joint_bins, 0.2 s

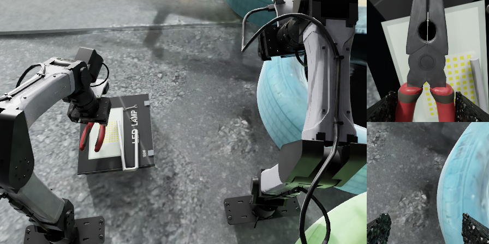R joints -12 76 100 -84 -7 -13, 272 -299 332, 51 1 -86, 3 -100 1, 65. L joints -19 91 65 -57 -1 -7, 287 165 103, 13 -2 -99, -23 -97 -1, 52. Camera -230 -11 850, 54 -8 -84, -14 -99 0

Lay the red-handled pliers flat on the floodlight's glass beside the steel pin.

128 128 128 128 128 128 178 128 130 121 137 129 128 31
